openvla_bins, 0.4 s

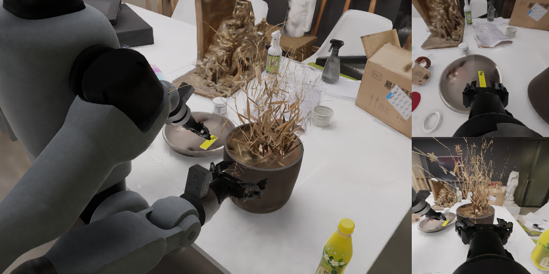R 112 82 895, 61 -27 75, 78 37 -50, 102. L -8 -6 1268, 40 35 85, 76 39 -52, 53. Camera 806, 0 -81 -59

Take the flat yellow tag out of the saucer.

128 128 128 128 128 128 255 131 132 135 128 125 126 130
